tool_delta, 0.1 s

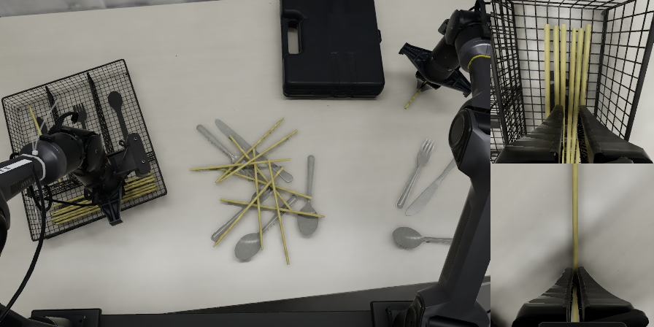R 409 836 520, 5 99 11, 78 3 -63, 4. L -237 817 260, 0 100 1, 37 0 -93, 14. Camera 849, 2 93 37, 100 -2 0

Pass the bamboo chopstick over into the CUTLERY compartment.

R498499482501501500496 L501499459500500500501
